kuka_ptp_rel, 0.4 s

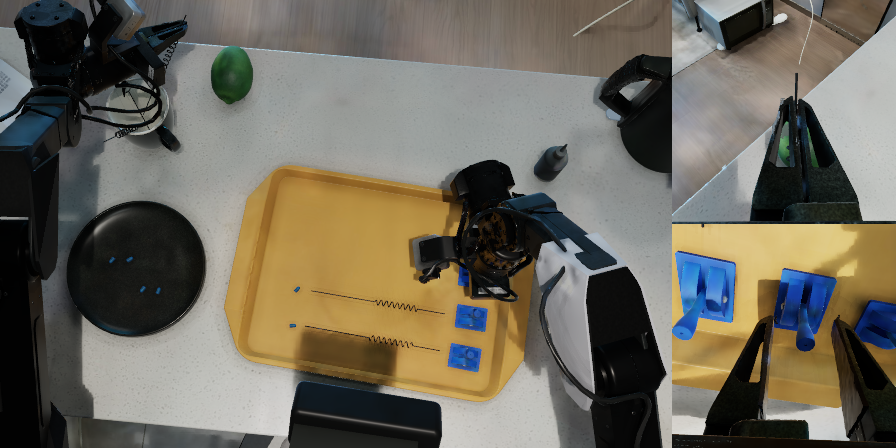R joints 26 138 -106 42 -7 -75, 400 -140 43, 0 0 -100, 99 17 0, 33. L joints 10 134 -102 -24 -48 19, 622 316 199, 72 -62 -31, -66 -76 -1, 1. Camera 144 24 1118, 26 4 -96, 17 -99 0

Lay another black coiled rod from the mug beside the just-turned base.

R: GRIP(34.3)
L: PTP_REL {A1 -1.24, A2 -1.54, A3 -11.43, A4 12.75, A5 1.23, A6 -0.26}
L: GRIP(0.0)
